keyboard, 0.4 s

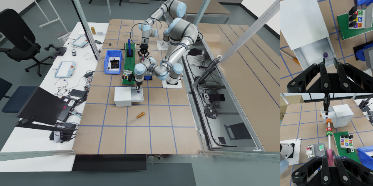R 66 767 858, -7 87 -49, -99 0 14, 20. L 27 839 530, 1 100 8, 29 -8 96, 35. Camera 1032, 4 87 49, 100 -5 0

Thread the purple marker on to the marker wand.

R> x20 L> f3 s3 k1 e2 j1
